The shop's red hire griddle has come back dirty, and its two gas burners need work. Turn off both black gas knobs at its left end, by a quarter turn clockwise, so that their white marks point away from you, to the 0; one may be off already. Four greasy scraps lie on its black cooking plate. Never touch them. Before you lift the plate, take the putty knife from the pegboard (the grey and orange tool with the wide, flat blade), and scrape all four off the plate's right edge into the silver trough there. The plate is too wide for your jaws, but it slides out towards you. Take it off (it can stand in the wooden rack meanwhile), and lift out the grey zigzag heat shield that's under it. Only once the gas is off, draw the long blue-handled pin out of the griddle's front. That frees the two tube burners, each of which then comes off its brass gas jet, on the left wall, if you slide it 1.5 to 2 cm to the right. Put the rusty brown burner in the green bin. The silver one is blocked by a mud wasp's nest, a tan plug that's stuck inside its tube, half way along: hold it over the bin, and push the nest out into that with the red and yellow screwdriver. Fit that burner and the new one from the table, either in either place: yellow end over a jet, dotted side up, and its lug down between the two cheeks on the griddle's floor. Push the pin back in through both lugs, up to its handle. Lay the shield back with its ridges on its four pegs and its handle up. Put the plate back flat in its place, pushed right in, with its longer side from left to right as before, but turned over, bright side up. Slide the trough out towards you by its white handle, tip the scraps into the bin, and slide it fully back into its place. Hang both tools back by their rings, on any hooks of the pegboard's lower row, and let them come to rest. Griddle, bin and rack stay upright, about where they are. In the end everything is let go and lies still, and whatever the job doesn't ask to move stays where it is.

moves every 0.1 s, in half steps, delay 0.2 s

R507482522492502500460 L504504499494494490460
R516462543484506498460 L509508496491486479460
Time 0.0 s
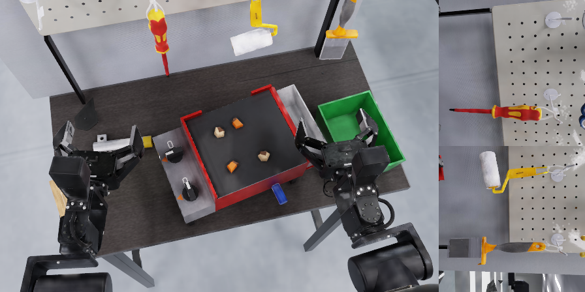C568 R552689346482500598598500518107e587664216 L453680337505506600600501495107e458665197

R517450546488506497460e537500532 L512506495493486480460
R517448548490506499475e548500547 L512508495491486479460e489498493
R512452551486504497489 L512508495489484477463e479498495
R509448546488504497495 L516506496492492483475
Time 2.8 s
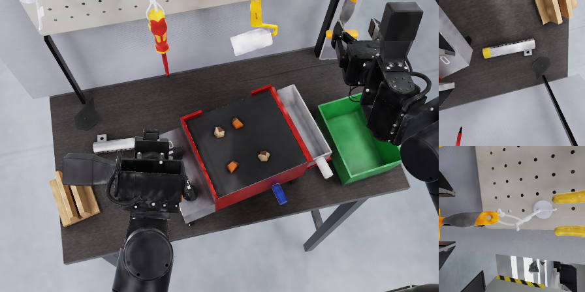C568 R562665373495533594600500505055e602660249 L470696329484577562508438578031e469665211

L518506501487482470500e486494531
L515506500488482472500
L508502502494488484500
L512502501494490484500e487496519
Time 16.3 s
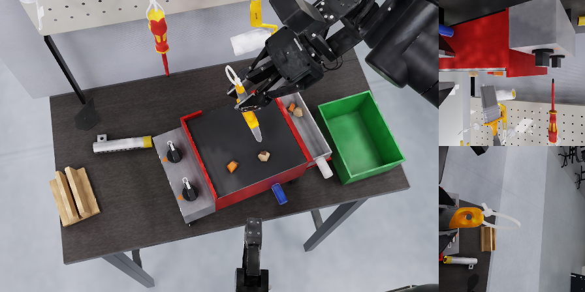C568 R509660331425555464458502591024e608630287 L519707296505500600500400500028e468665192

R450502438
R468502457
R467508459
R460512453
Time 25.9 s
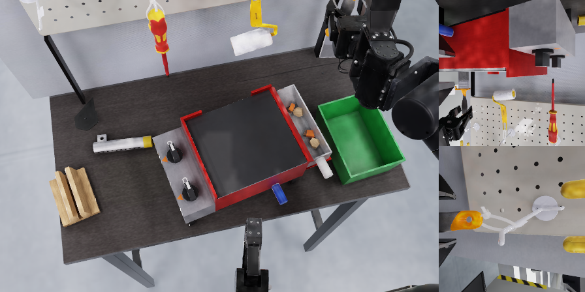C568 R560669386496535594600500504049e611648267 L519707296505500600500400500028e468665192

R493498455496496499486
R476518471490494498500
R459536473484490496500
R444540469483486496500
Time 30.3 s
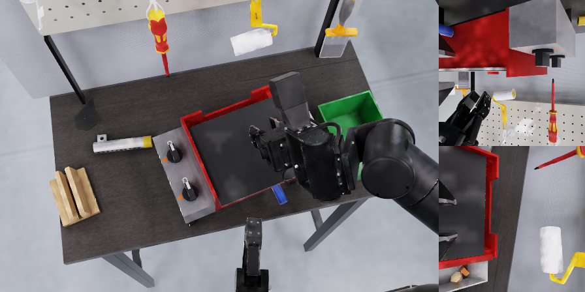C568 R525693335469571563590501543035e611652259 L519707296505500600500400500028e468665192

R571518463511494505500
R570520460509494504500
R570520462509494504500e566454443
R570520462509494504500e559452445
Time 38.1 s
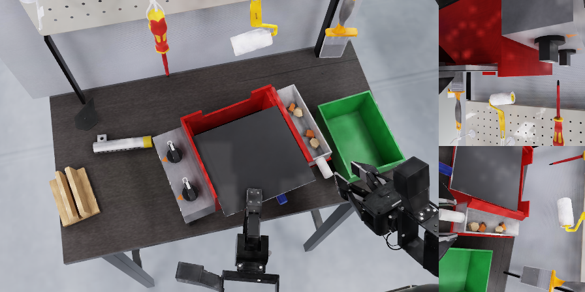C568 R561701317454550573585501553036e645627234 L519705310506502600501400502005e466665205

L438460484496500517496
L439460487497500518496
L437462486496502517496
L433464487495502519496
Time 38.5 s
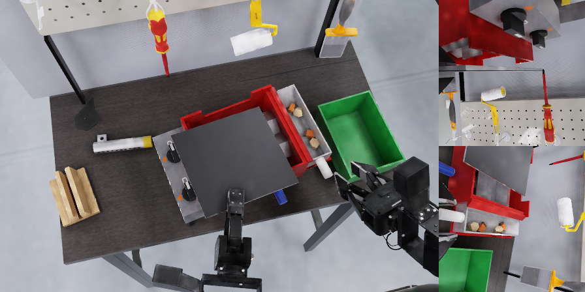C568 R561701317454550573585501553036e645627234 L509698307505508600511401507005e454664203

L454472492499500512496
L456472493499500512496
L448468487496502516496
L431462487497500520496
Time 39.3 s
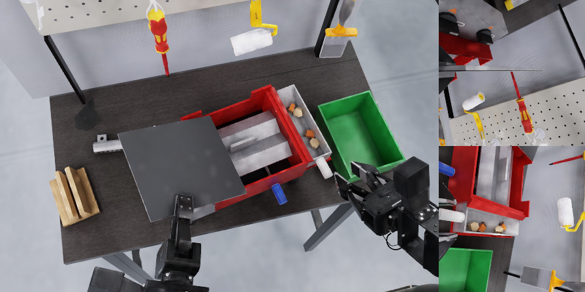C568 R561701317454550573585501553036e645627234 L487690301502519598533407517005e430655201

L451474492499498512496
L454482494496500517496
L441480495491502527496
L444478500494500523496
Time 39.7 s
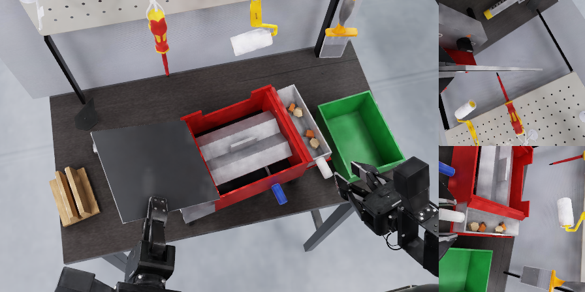C568 R561701317454550573585501553036e645627234 L476686299500524597543412522005e421648198

L448482503494500525496
L445486505490500531496
R478516488503504503500 L442488510492500531496
R456532478505508503500 L453486513495500528496
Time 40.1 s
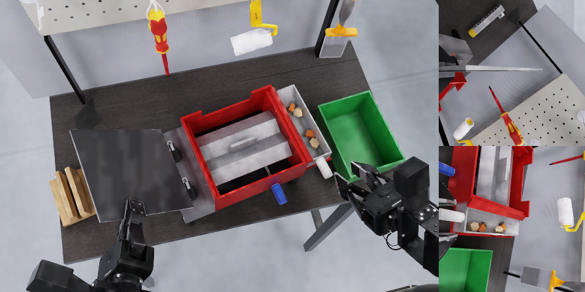C568 R561701317454550573585501553036e644629234 L465685297495532594558424529005e414641197

R444542469503510505500 L462488511494500525496
R445542474503508503500 L465490510494500523496
R445542474503508503500 L464492511494500523496
R445540474503510505500 L464492511494500523496
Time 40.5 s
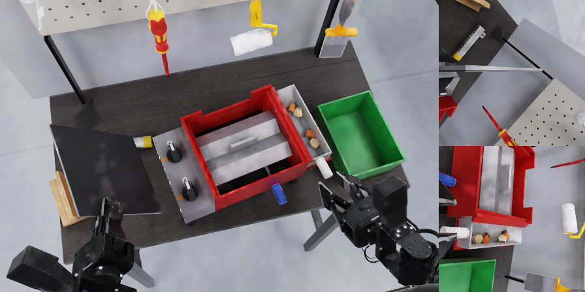C568 R554707313457547577587500549036e637638229 L456686298488538592572440535005e408635198

R443540473503510505500 L464492511494500525496
R443542473503508503500 L464492511494500525496
R445540474503508503500 L465492514494502523496
R467524483501506502500 L457492514491500529496
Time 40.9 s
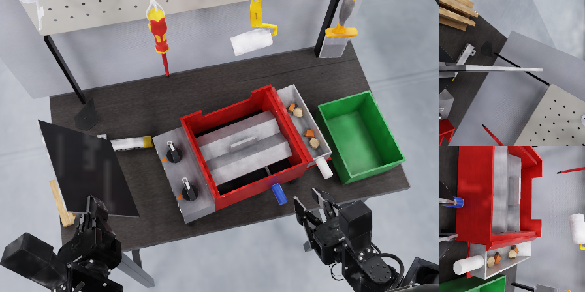C568 R543715308461544581590500543036e627648223 L449687299480542588581456539005e405631199

R485508494 L449494514489500534496
L447494515489500536496
L447494515489500534496
L465492514495500521496e496494499
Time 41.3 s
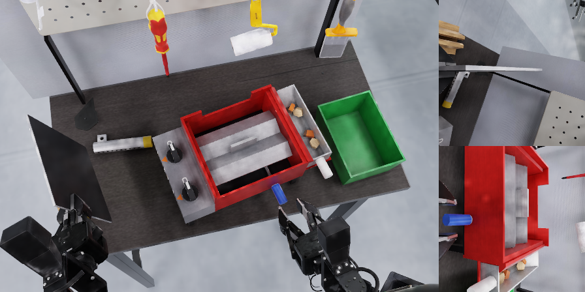C568 R538719305463543583591500541036e620653221 L442688300473546585587474542005e403627200

L478502513499500512496e503506497
L486516507500500508496
L491524502498500508496
L495516503499500506496
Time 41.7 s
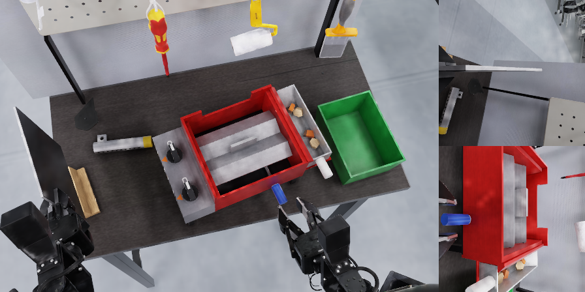C568 R537719305463542583591500540036e620653221 L434688302465545582590492543005e402625201

L496514501
L495510503499500504496
L495510503499500506496
L497510503
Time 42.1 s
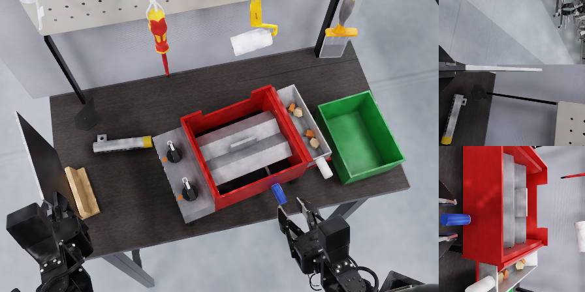C568 R537719306463542583591500540036e620653221 L431693302463546581590497543005e403627201

L497506505501500504496
L499502504
L501498504
L501496504
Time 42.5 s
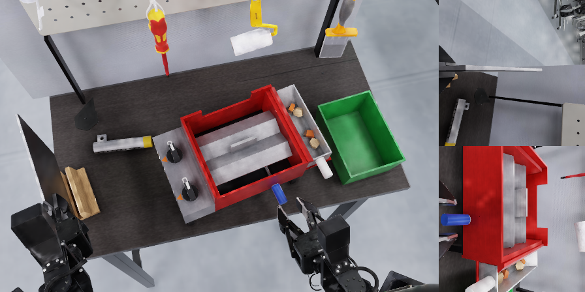C568 R537719306463542583591500540036e620653221 L430696302461546580590501543005e404628202

L503496505
L503496503
L501494502
L501494504
L501494504
L501496502
L501494502
L501494504
L501494504
L501496504
L501496504
L501494504
L501494502
L501494502
L501494504
L501494504
L501494504
L501494504
L501494504
L501496502
L501496502
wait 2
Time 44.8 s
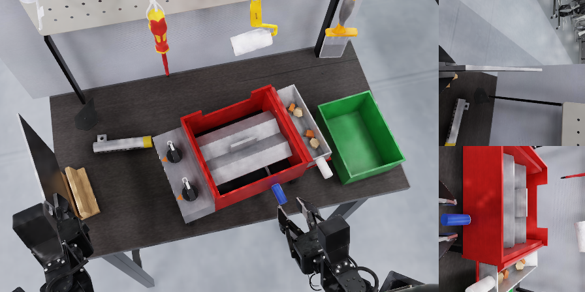C568 R537719306463542583591500540036e620653221 L431696302461545580590501543005e404629202

R495508513 L500506500
R489514526 L500514498
R485516533 L501534496
R485516535 L503548497
R485518535 L503552495
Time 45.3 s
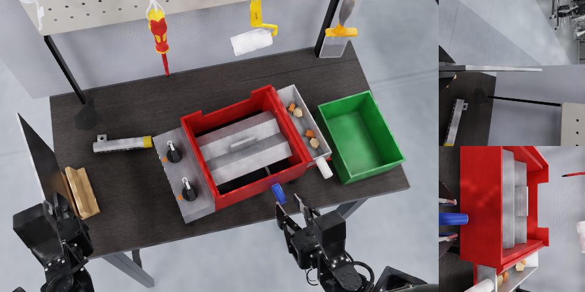C568 R536721309464542583592500540036e618655223 L430697303461544581590501543005e405630202

R483516535 L503550495
R488510522 L503542495
R496502507 L503534495
R500502500500498502464 L503518497
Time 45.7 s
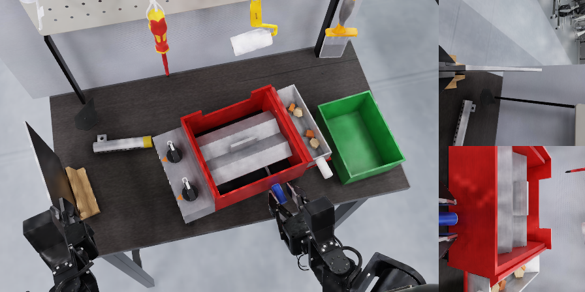C568 R533724315464542583592500540036e613658226 L430705303461544581590501543005e408634203

R500502498500498502464 L503510497
R500502498500500500476 L501504496
R500502498500500500484 L501504496
R500502498500500500484 L501504496
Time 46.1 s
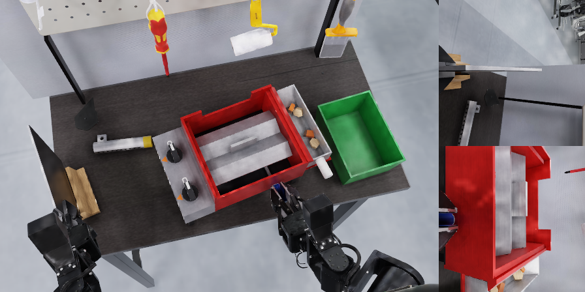C568 R533724316463542583591501541017e612658227 L430708302461545580590501543005e409636204

R502502499500500500484 L503504497
R500502498 L503504497500502500526
L501504496500502500526
L500508494498500500520
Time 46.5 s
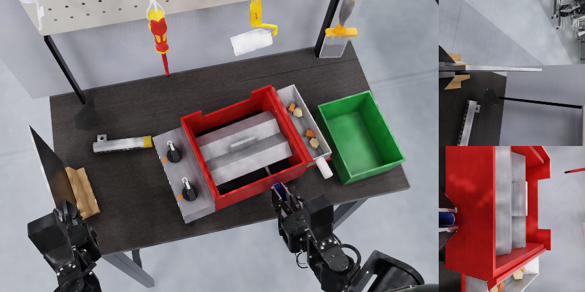C568 R533724316463542583591501541017e612658227 L431708303461544581590500543007e409636204

L500510494498500500505
L500510494
L500510492
L500510492
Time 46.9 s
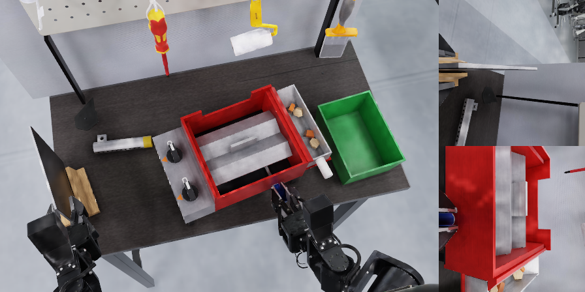C568 R533724316463542583591501541017e612658226 L431707303462543582591500543028e409636204

R508500484 L500510492
R515500467 L500510492
R525502444 L509498471
R529502433 L521488452
R524502446 L518490453
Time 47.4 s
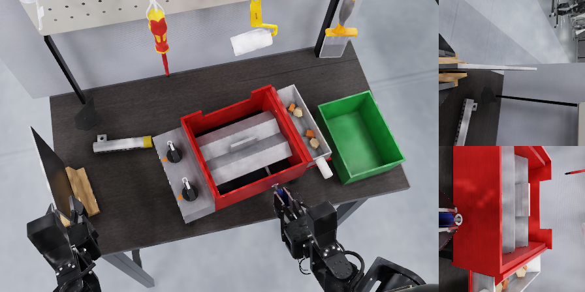C568 R535724312463541583591501541017e614657224 L431707303462543582590500543028e409636203

R524502446 L526490463494508500495
R528500437 L537482468491514502495
R526502440 L533484475493514502500
R525502442 L534486494493520502500
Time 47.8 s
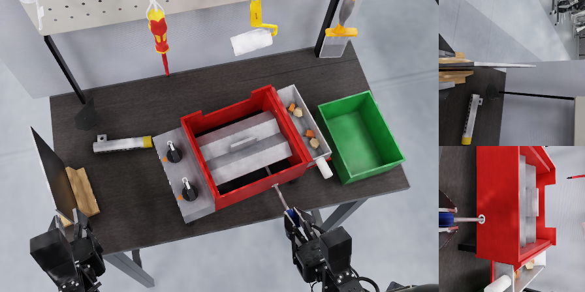C568 R540724301463541583591501541017e619653219 L436703296464544582592501539027e407633200

R528500437e516478461 L542488507489528503500
R525502442e513480464 L533486508491522504500
R522522454 L536484511491524504500
R519542459 L550484513488532505500
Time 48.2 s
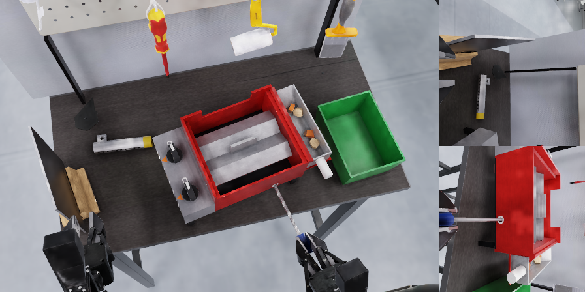C568 R545724289463541583591500541017e623649213 L444700295476548584597504525025e404628200

R501548496 L547480518491532504500
R483542535 L541482517491528504500
R474520561 L534488513491524504500
R474510568 L535488517493524504500
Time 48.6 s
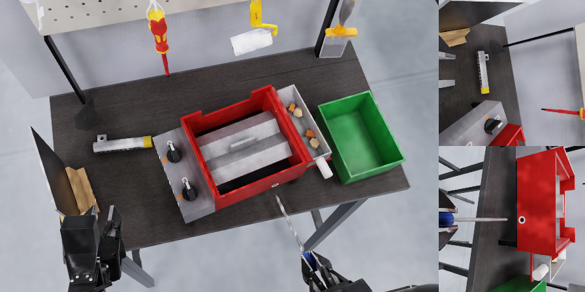C568 R546732284463543582591501541017e620651210 L454697298493554584600508503025e402624202

R473504572 L534492519493524504500e501502513
R470498577 L538490522491524502500e504504516
R470498577 L542494521491522502500
R470498577 L542498523491524502500
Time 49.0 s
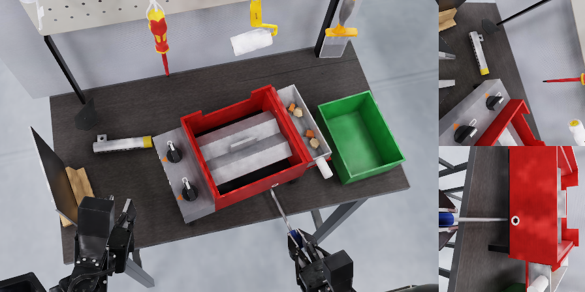C568 R541735296463543582591501541017e614656216 L461695301506559581598511485025e401623205

R472498576 L541496527493524502500
R479506559 L544500536491528504500
R485514542 L557504543489532503500
R494512523 L537498534495520503500
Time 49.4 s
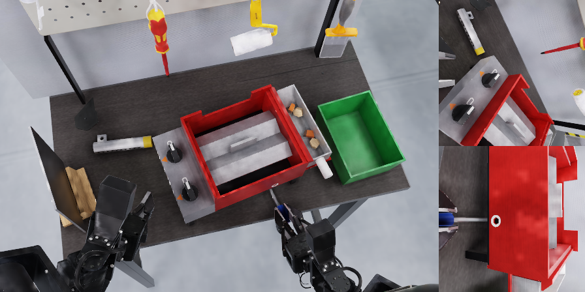C568 R536736308463542582591501541017e608660222 L468694304517563575594511469025e402624210

R497500514502500500520 L539500535495522503500
R501500504500500500520 L549510535488530505500
R501500502500500500517 L539504533493522504500
R501498502500500500505 L541502535495522503500
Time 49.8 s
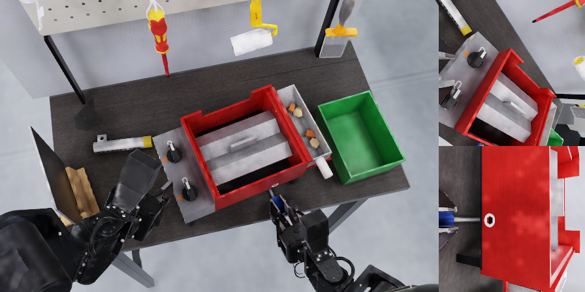C568 R534738313463542583591501541025e604661226 L479696312531569565585510449025e406626221

L551512536489530503500
L540504531493522502500
R507478487 L539502535495522505500
R515460475 L549512535488528505500
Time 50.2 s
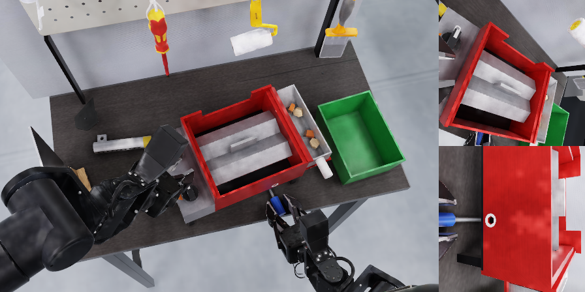C568 R534738313463542583591501541035e605661225 L488696319540573555574509434025e411626233

R515470475 L542504531493522504500
R519462488495494497500 L538504530495520505500
R527444499491488494500 L543512532491526504500e548498554
R526442504495488495500 L542506529491522502500
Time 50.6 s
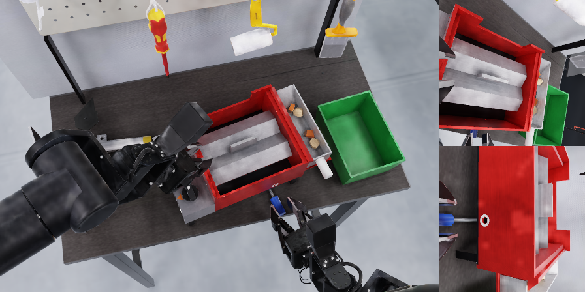C568 R535732309462543582591501542035e611658223 L496697325547577544562507422025e418625244

R523446508493486494500 L538506528491520504500
R527442515489482493500 L540510531490524506500
R529436524492480492500 L543506534493524504500
R527436525490480491500 L524504519497514503500
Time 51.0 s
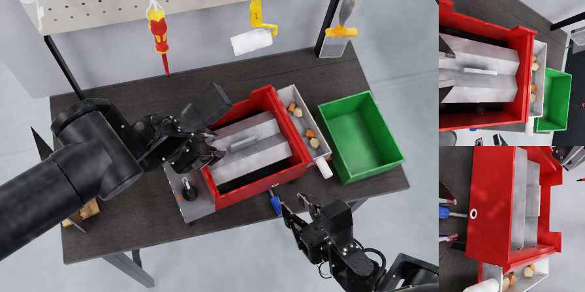C568 R540722310456550575586500550035e624651226 L503699330551580530548502412025e426624253

R527434525488478491500e551446542 L507504506
R523436531494480492500e540454537 L499504498
R518440534494478490500 L499504498
R515442537491474487500 L499504496
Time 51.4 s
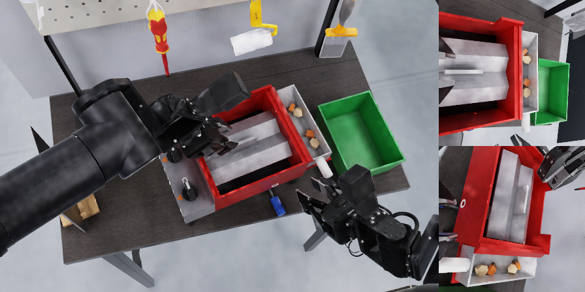C568 R546711314449559563578501562035e635640235 L508699334552582524540502408025e433622259

R511436554493470486500 L499504496
R505442555494470484500 L499504496
R500450558496470484500 L499504498
R494456556496468484500 L499504498
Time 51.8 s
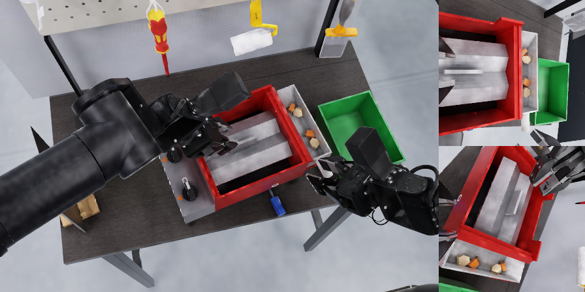C568 R549701319445569547565500576035e639632247 L508699334552582524540502408025e433622259

R494462556494470484500 L499504498
R491460558496470484500 L499504498
R492472541500484492500 L499504498
R491476535500486494500
